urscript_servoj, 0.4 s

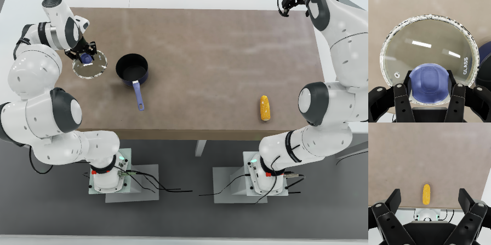R joints 0 -6 -3 -90 0 82 -3, 508 -417 411, -3 2 -100, 3 -100 -2, 87. L joints 2 -17 5 -136 2 120 -10, 444 498 172, -1 1 -100, 33 -95 -1, 53. Camera -227 22 1171, 33 0 -94, 2 -100 1
servoj([0.0070, -0.1064, -0.0505, -1.5630, 0.0057, 1.4393, -0.0531]) # right
rq_move(2) # right
servoj([0.0364, -0.3021, 0.0846, -2.3672, 0.0340, 2.0885, -0.1722]) # left
rq_move(100) # left

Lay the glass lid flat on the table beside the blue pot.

servoj([0.0446, -0.1337, 0.1208, -2.4939, 0.0185, 2.3953, -0.0928]) # left
rq_move(217) # left
